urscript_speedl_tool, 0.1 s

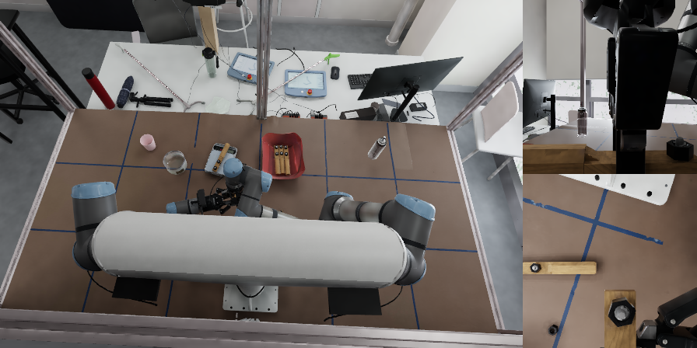R -95 1361 515, 0 100 0, -97 0 -26, 26. L -102 1387 514, 98 0 21, 21 0 -98, 21. Camera 1609, 1 91 42, 100 -2 0

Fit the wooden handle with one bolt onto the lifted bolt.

speedl(in_tool([0.000, 0.000, 0.000, 0.00, 0.00, 0.00]), a=5) # right
rq_move(255) # right
speedl(in_tool([0.000, 0.000, 0.000, 0.00, 0.00, 0.00]), a=5) # left
rq_move(245) # left
